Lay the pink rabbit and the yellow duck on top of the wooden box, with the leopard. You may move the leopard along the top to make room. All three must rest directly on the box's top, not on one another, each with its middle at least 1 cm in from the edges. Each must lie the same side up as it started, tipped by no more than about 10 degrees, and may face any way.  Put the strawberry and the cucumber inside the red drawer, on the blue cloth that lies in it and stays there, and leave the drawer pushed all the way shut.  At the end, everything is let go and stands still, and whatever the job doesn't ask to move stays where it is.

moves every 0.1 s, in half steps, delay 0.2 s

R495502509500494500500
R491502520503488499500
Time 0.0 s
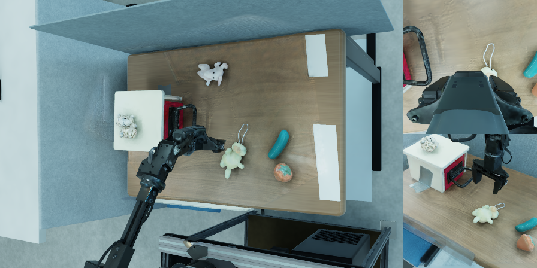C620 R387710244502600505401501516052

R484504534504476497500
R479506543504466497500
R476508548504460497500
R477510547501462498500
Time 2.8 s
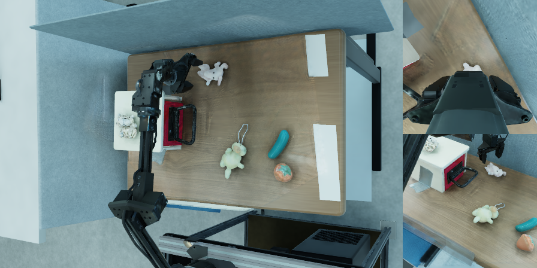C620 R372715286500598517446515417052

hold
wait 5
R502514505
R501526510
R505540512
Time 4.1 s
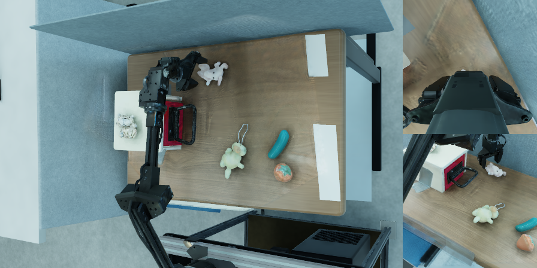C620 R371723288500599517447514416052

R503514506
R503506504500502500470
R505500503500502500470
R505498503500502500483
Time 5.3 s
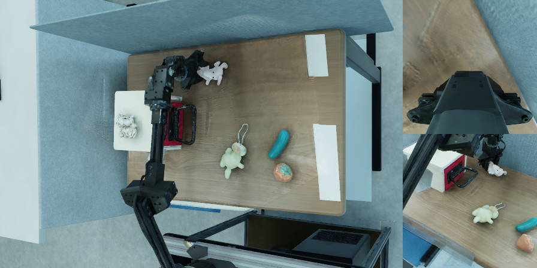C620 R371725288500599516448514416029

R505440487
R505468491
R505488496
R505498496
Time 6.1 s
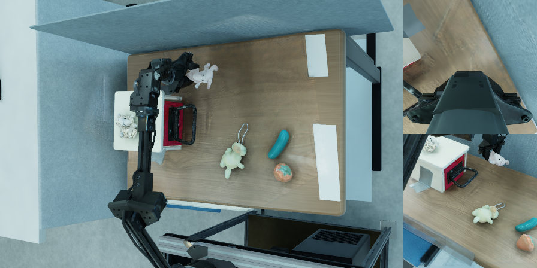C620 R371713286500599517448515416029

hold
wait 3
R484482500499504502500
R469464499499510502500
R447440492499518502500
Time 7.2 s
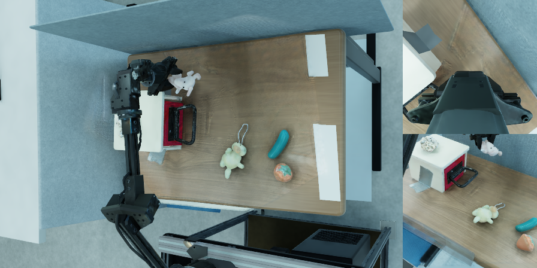C620 R363702282500599512434508426029

R417482478499518502500
R424492477497516501500
R427508479497514501500
R428524482499514502500
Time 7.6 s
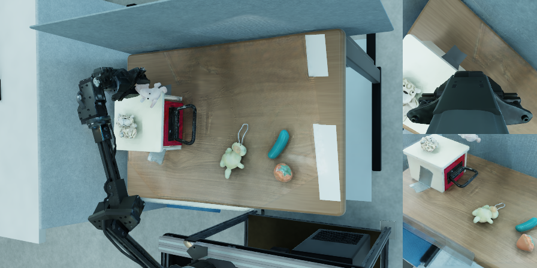C620 R347695277499600510421505438029

R448522488500510500500
R467532494
R481546501
R493540501
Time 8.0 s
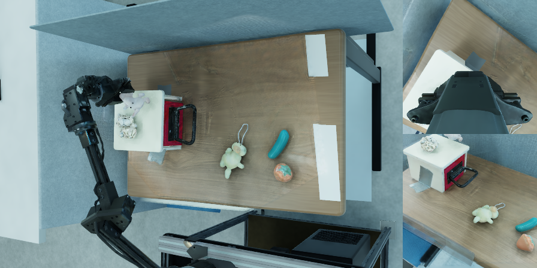C620 R336696274498600509416504445029

R496528500
R496512503500502500518
R496508503500502500518
R499506502500502500511
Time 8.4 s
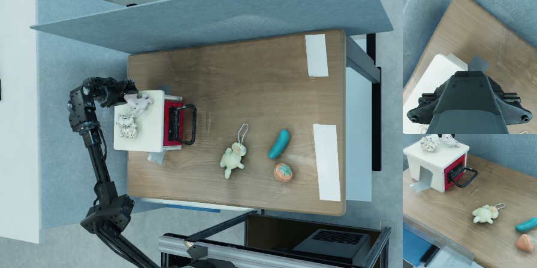C620 R335702274499600509416504446032

R499504502
R496504503
R497504501
hold
R499478497
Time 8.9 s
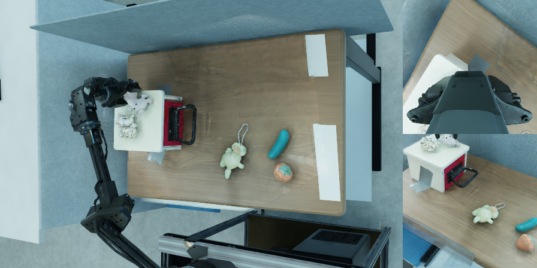C620 R335703274499600508416503446045

R498450495
R502430492
R499422493504500500500
R499450497
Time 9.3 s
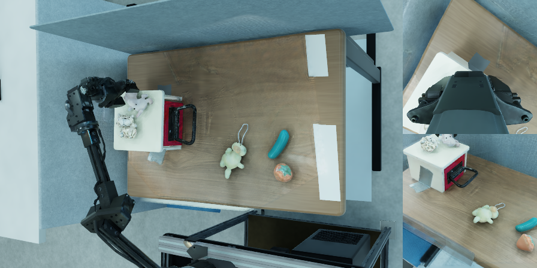C620 R335699273499600507416503446045

R500478500
R499492497
R499494497
R499494497
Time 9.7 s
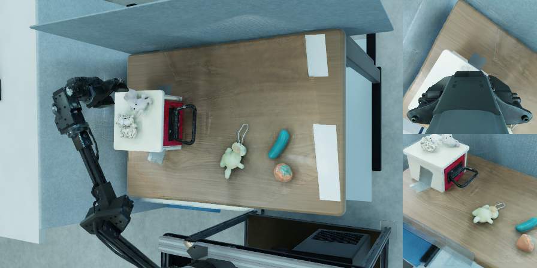C620 R335691273498600510416504447045

R499494497
R501496498
hold
hold
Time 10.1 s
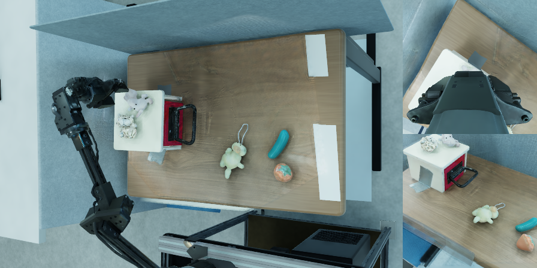C620 R335690272499600509416504447045

hold
R515500497499506502506
R531498497499512502506
R551492486499526502500
R567488477500536504500
R552486483500524504500
R552492480500524504500
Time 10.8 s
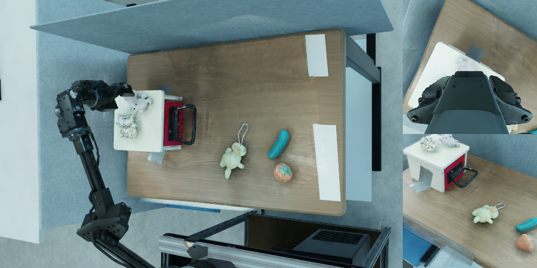C620 R340691269500600507410503456051

R560506473500534504500
R544504478500524504500
R550506479500524504500
R554520475500532504500
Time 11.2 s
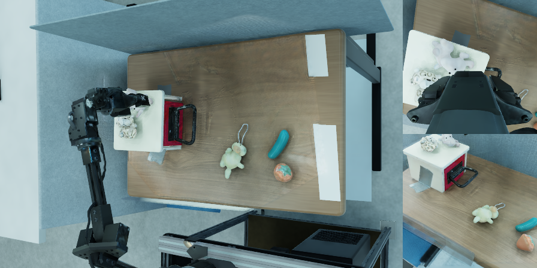C620 R350691265501600505403502474051

R547520476498526504500
R550520479500528504500
R554528475500534504500
R548526478498526504500
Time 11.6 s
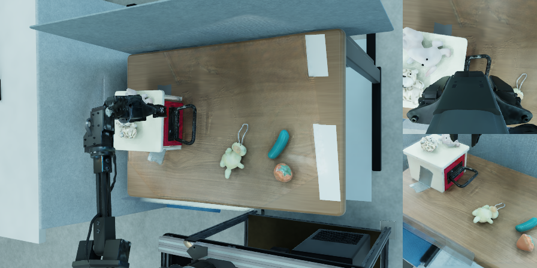C620 R360694260501600504400501492051

R551524477499526502500
R554528475501534503500
R548524478500528504500
R553524478498528504500
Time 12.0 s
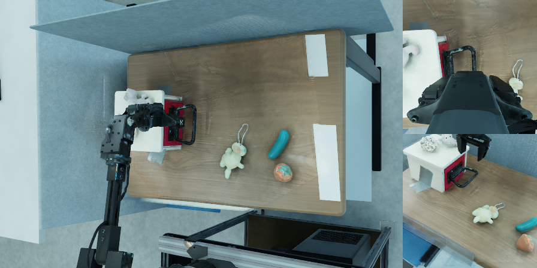C620 R369700255501600503401500512051

R557528474499534502500
R548526478501528503500
R551526477501528503500
R555530473501532503500
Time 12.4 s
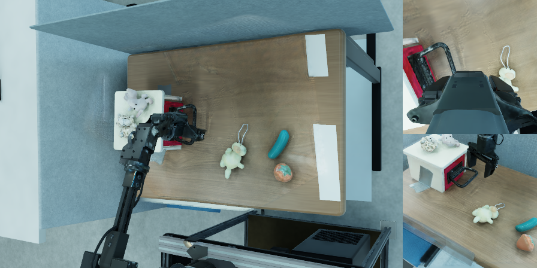C620 R378706250500600501405500531051

R549526476499528502500
R540524481499524502500
R536522483502520501500
R533524481499518502500
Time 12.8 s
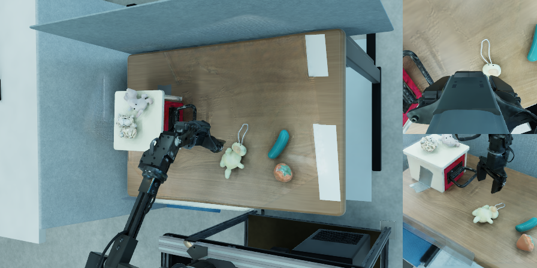C620 R387711246500600500412500548051

R527520487499516502500
R522516489500514500500
R519512490500512500500
R516512491501510503500
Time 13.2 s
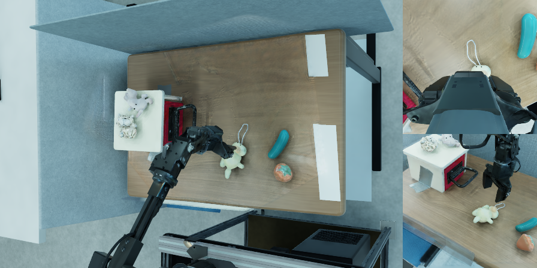C620 R392713243500600500418500557051

R517512493502508501500
R515510492500508500500
R513510493499508502500
R513512493499508502500
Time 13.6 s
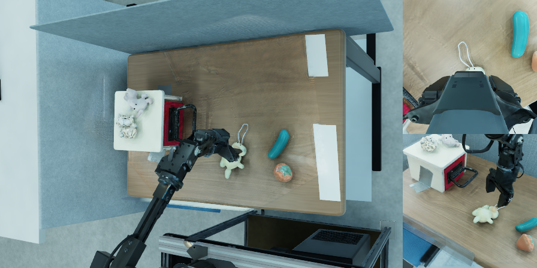C620 R395715242500600500421500561051

R510510494500506500500
R506506497
R504504497
R503504499
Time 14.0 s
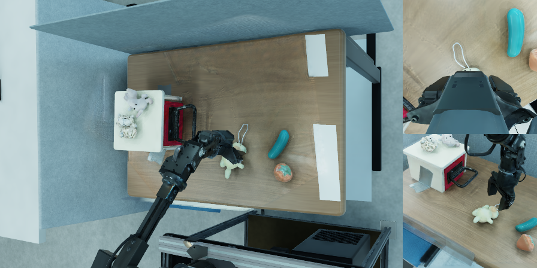C620 R397716241500600499423500563051

R504504497
R504504497
hold
hold
hold
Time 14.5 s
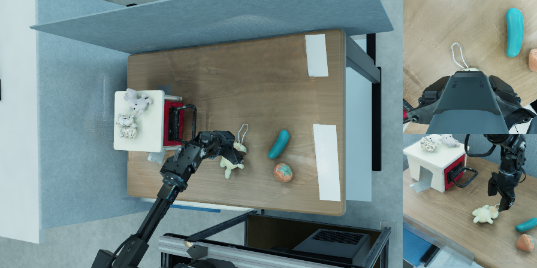C620 R397716241500600500423500564051

hold
R499514497
R498526495
R494540494
R492546498
R491542500
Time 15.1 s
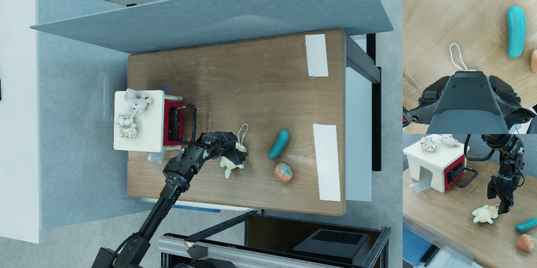C620 R397720241500600500423500564051

R494534499
R496522500
R496514500
R497506501500500500470
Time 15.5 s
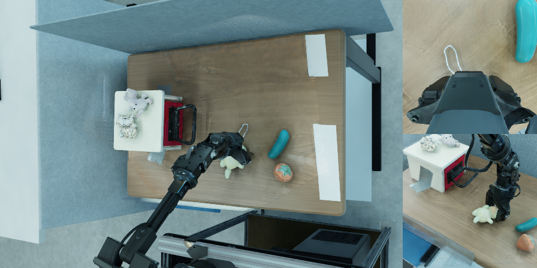C620 R397727240500600500424500565051

R497502501502500501470
R496500500500498500482
R497500501500498500494
R496500500499498502494
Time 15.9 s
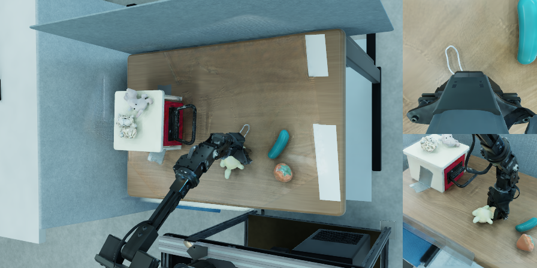C620 R397729240500600500424500565027

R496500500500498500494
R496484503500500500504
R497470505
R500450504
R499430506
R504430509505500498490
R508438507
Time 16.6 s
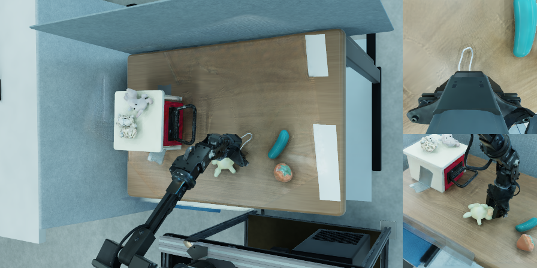C620 R396724239499600497424501565025

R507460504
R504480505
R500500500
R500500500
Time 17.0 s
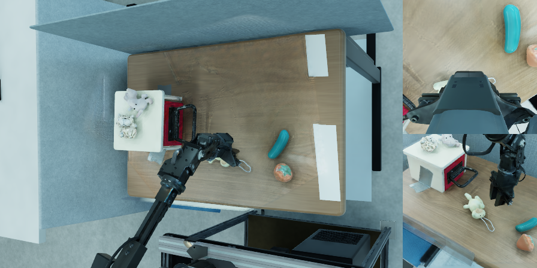C620 R396715240500600499424500565018

hold
R501496503
R498500499500506500533
R496502495500514500533
R493502496500526500520
R493500496500534500500
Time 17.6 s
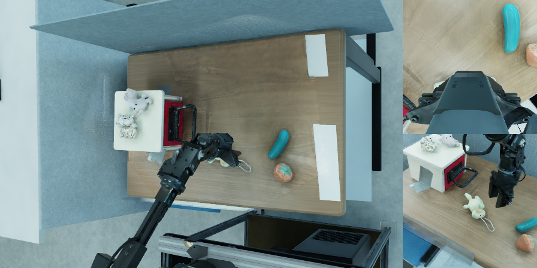C620 R396715240499600499426500567039

R490498497502536501500
R491496495503536499500
R491496495501536498500
R491496495501536498500
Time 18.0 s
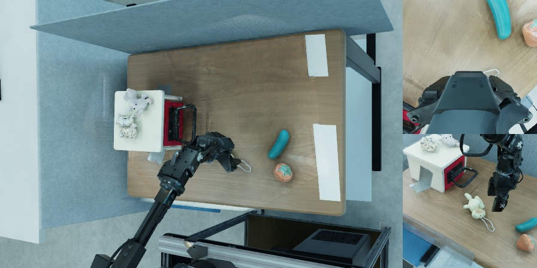C620 R395716238498600499447500585051

R491498495501536498500
R494498494501536498500
R494496494501536498500
R494496494501536498500
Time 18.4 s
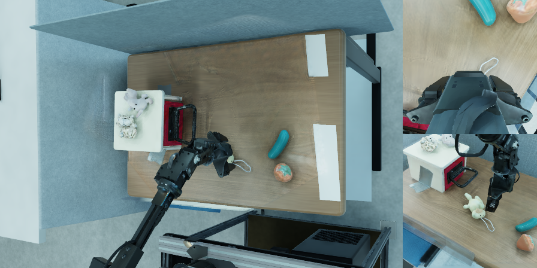C620 R393716237499600499474501596051

R492498493500536500500
R491498495503536499500
R493498496503536499500
R493496496501536498500
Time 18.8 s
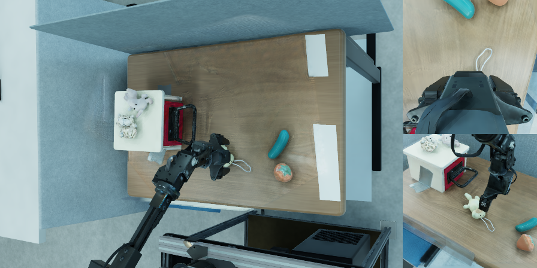C620 R392716236498600499503501600051

R494496494501536498500
R492498493500534500500
R492496493500536500500
R492498493501536498500
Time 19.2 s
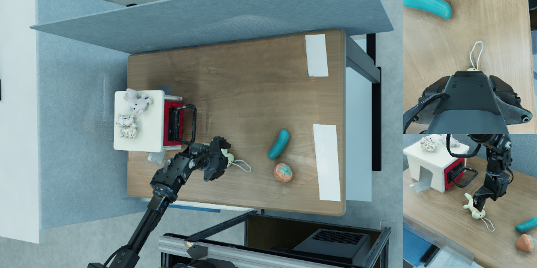C620 R391716235499600499531501595051

R492498493500530500500
R493498496500526500500
R495496497501522498500
R495496497501516498500
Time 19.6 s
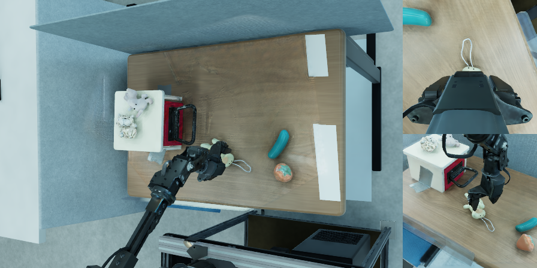C620 R390716233498600499554502584051

R496498498501510498500
R498498499501506498500
hold
R499496502
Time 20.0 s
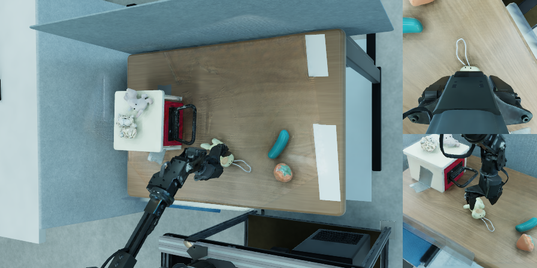C620 R389716233499600499564502577051

R501496503
hold
hold
hold
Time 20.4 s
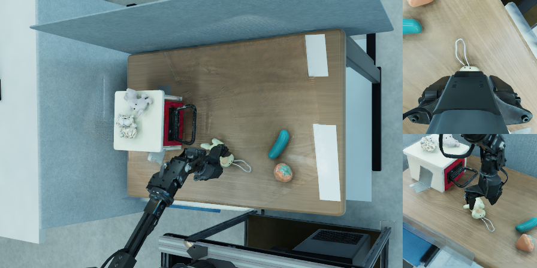C620 R389716233499600499564502577051

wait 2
R498516499
R496534498502500501500
R498548495
R499556493
R498552495
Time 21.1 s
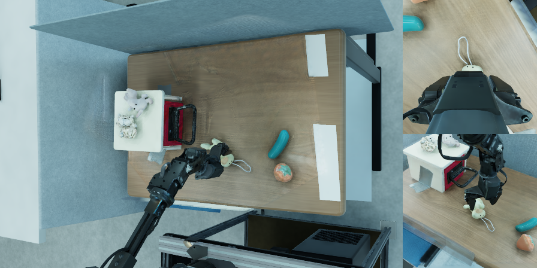C620 R389719234500600503564498577051

R498544492
R498530495
R498520495
R500512496497500501470
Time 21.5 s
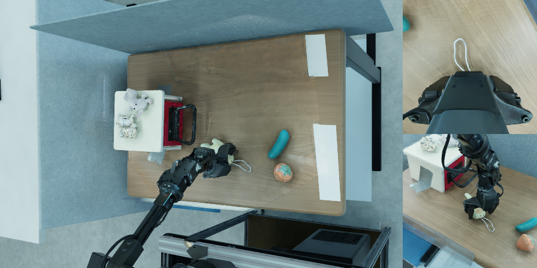C620 R388727233499600502564499577051

R500506496497500501470
R500506496497500501482
R500506496497500501493
R500504496499500502493
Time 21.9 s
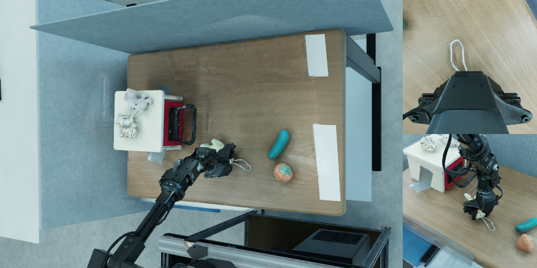C620 R388728233499600502564499577029

R500504496499500502493
R501488498
R503474504
R503448504
R501430503
R502428508
R502436508
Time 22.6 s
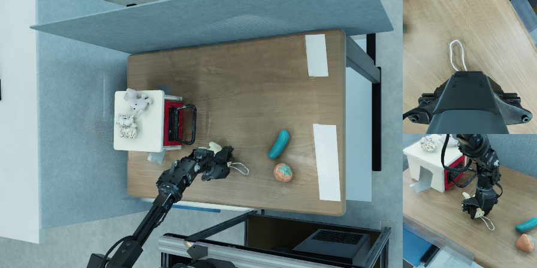C620 R388724231499600497564503577028

R502460505
R502482505
R501492503
R501494503
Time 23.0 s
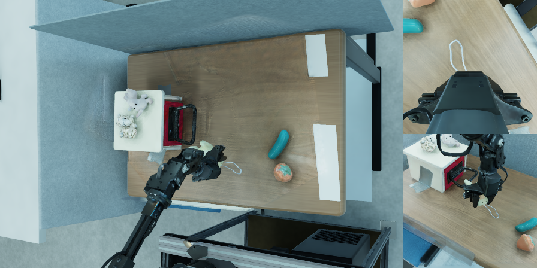C620 R388715232500600499564501577028

R501494503
R501494503
R501494503
R499496502
hold
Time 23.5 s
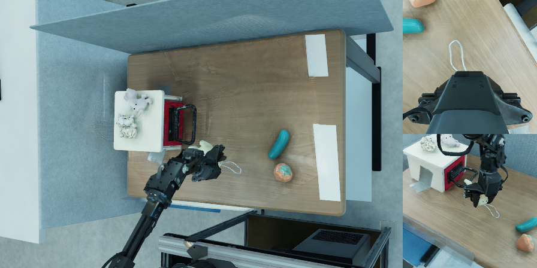C620 R388714232499600500564501577028

hold
hold
R500500500500502500504
hold
R494496503500494500500
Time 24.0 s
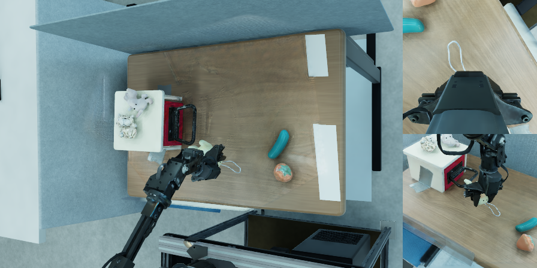C620 R388714233499600500564501577027

R488492505500488500500
R479484509501474498500
R474480511501464498500
R470476513500460500500
R470476513500460500500
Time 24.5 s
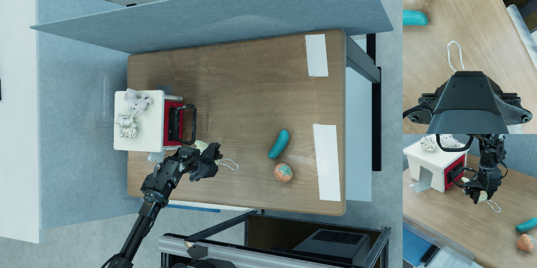C620 R387712233499600500555501584027

R466476516501462498500
R463474514501462498500
R463476514500460500500
R466478513500460500500
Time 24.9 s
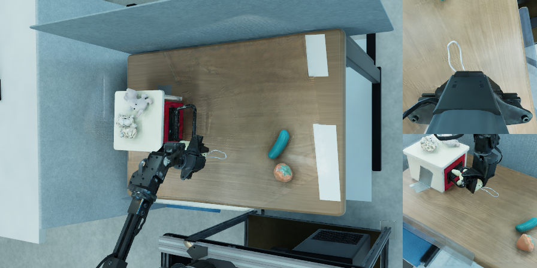C620 R381707236499600499530501596027

R466484513500460500500
R463488514500460500500
R463490514500460500500
R464488512500460500500
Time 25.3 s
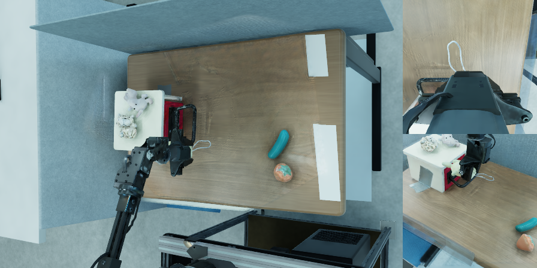C620 R375702239499600500501500600027

R464492512500462500500
R464494512498462499500
R464496512498460499500
R464498512498460499500
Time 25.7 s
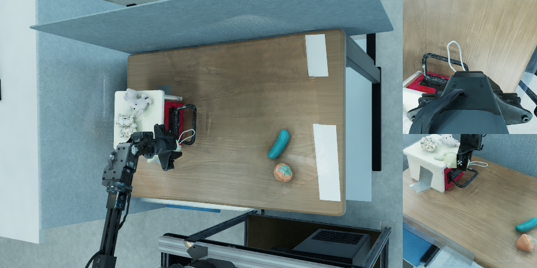C620 R369699242499600501473499596027

R466500513498462499500
R465502515498462499500
R463502514498460499500
R461502513499460502500
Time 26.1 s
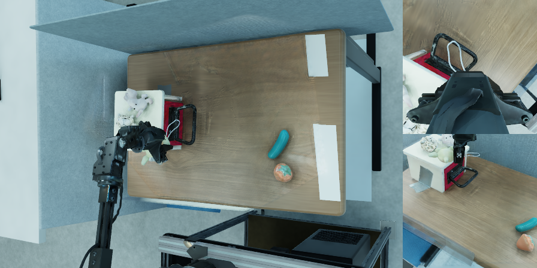C620 R363697245500600500447499585027

R459504512497462501500
R459502512498464499500
R467506510498466499500
R476510507498470499500
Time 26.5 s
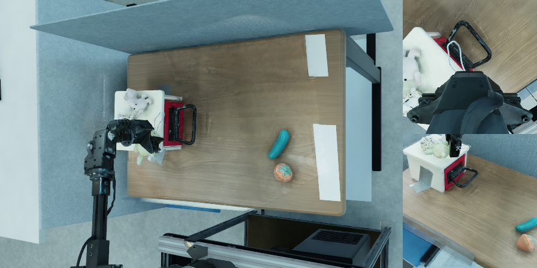C620 R356697248499600500426499567027

R482530504498484499500
R486546501
R489542499
R495530497
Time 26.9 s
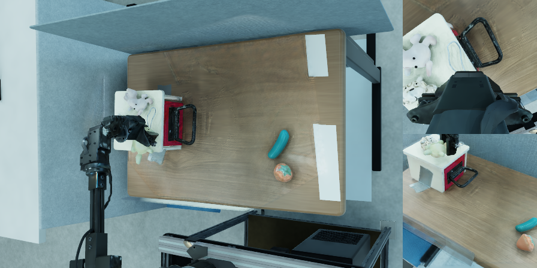C620 R352699250499600500416499554027

R496518498500498500519
R496512498500498500519
R496508498498500499512
R496508498
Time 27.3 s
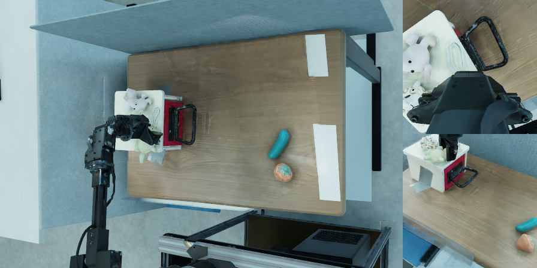C620 R352703250499600500416499554038

R496508498
R496506498
R498506499
R500492500
